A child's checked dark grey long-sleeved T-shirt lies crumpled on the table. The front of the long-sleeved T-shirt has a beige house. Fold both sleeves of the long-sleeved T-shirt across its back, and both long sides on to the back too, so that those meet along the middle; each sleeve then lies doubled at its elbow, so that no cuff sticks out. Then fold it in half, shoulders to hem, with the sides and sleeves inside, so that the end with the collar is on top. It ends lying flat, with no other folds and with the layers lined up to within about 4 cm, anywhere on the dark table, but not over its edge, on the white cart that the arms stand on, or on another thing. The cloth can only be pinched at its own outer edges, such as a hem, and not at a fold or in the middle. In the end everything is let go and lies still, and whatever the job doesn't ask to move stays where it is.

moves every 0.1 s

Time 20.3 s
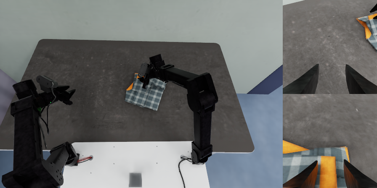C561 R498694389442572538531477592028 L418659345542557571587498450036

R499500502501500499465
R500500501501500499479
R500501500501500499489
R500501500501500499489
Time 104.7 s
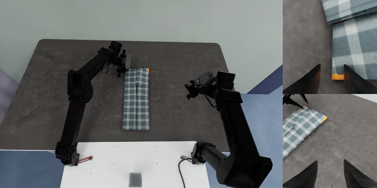C561 R558661354454560566583501556035 L480701411543584533480544413032

L501509502499499501468
L500507500499499501468
L498506499499499501483
L498506499499499501489
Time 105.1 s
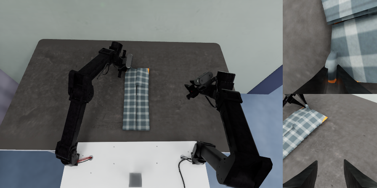C561 R558661354454560566583501556035 L481702411543584533480544413012

L498505500499499501489
L498504500499499501489
L498504500
L498504500
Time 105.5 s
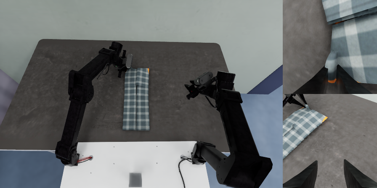C561 R558661354454560566583501556035 L481702411542584533480544412012

L499503499
L499502499
L499502500
hold
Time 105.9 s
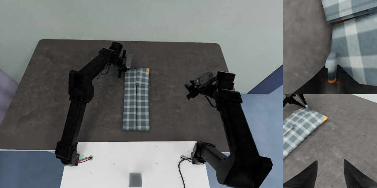C561 R558661354454560566583501556035 L480703411542585533480544412012

L501481495501498504490
L501461491502497508490
L504447485503497509490
L504445482503497508490
